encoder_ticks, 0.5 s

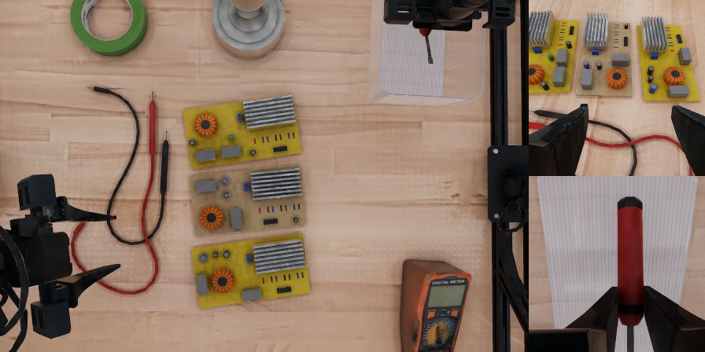R joints -56 101 65 -51 1 35, 261 -291 56, 4 0 -100, -4 -100 0, 17. L joints -29 61 38 -25 -25 -28, -75 170 161, 9 -73 -68, -99 -13 0, 57. Camera -4 -11 704, 3 -4 -100, 1 -100 4
1408,3197,2783,1463,2060,2446,17,1721,2744,2485,1760,1760,1727,57

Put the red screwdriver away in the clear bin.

1409,3205,2769,1484,2060,2444,0,1721,2744,2485,1760,1760,1727,58
